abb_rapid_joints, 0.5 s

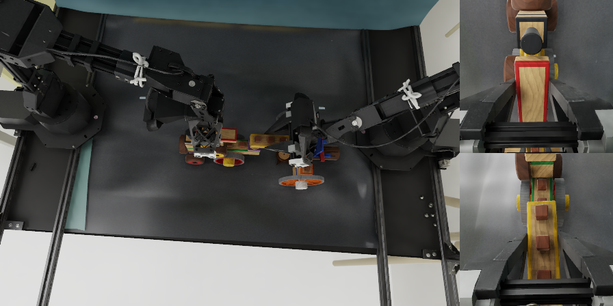R joints 18 -14 56 -109 12 118, -75 -102 132, -6 80 -60, 100 7 -1, 31. L joints -11 15 -3 0 79 168, -79 43 163, 0 0 -100, 100 1 0, 30. Camera -307 -14 811, 27 1 -96, 7 -100 1
T_ROB_R: MoveAbsJ [17.6,-14.4,55.9,-109.3,11.5,118.2], vmax, fine, tool0;
T_ROB_R: g_MoveTo 30.7;
T_ROB_L: MoveAbsJ [-11.2,14.7,-3.4,0.2,78.8,168.3], vmax, fine, tool0;
T_ROB_L: g_MoveTo 30.4;

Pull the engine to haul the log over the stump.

T_ROB_R: MoveAbsJ [17.1,-13.5,54.5,-98.4,10.1,107.2], vmax, fine, tool0;
T_ROB_R: g_MoveTo 0.0;
T_ROB_L: MoveAbsJ [-11.1,15.0,-3.1,0.5,78.8,168.0], vmax, fine, tool0;
T_ROB_L: g_MoveTo 0.0;
